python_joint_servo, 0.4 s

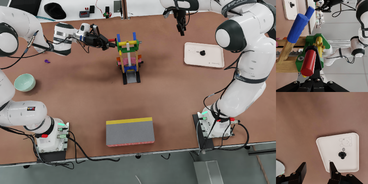R joints 33 20 -13 -94 -8 90 -44, 518 -375 255, -29 -34 -89, 90 -43 -13, 51. L joints -1 23 -21 -121 -82 96 51, 413 88 291, -37 -93 -1, -1 0 100, 0. Camera -264 -18 1050, 42 -2 -91, -8 -100 -1
right.servo_j([0.577, 0.346, -0.228, -1.648, -0.137, 1.573, -0.759])
right.gripper.move(0.051)
left.servo_j([-0.021, 0.397, -0.368, -2.104, -1.437, 1.670, 0.892])
left.gripper.move(0.000)

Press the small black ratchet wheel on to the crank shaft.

right.servo_j([0.509, 0.545, -0.305, -1.599, -0.211, 1.612, -0.690])
right.gripper.move(0.052)
